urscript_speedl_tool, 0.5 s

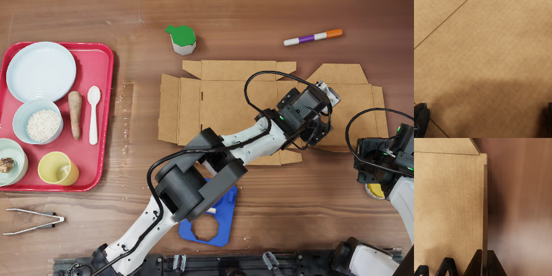R 363 863 226, -2 87 50, -1 50 -87, 2. L 263 889 333, 53 73 42, 62 0 -78, 90. Camera 905, -1 96 29, 100 1 0

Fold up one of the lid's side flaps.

speedl(in_tool([0.002, -0.032, 0.006, -0.63, 0.01, 0.00]), a=5) # right
rq_move(255) # right
speedl(in_tool([0.001, 0.001, 0.000, -0.02, 0.01, -0.01]), a=5) # left
rq_move(13) # left
